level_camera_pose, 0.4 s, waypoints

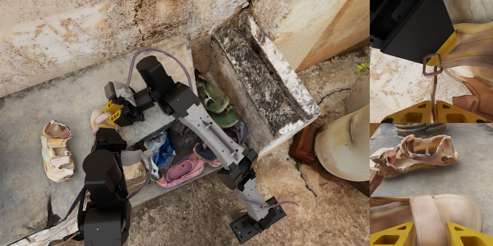R -224 615 258, -91 22 -35, -34 9 94, 22. L -218 572 197, -33 35 88, -42 78 -47, 2. Camera 650, -2 93 36, 100 2 0
R444654314409522465466509594022 L446643299467535588458578453002

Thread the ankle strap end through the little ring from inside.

R444655315408523467468509594016 L448644300468535588458578454000
